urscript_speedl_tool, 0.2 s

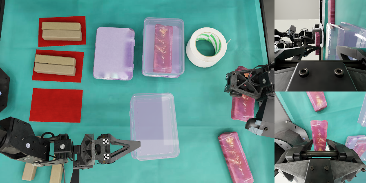R 303 588 122, 2 100 1, -98 2 18, 54. L 4 559 -15, 98 17 6, -17 99 -2, 64. Camera 680, 3 98 21, 100 -3 0

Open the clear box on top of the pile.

speedl(in_tool([-0.004, -0.009, -0.099, 0.00, 0.00, 0.00]), a=5) # right
rq_move(96) # right
speedl(in_tool([-0.003, -0.069, 0.019, 0.19, -0.01, -0.01]), a=5) # left
rq_move(1) # left
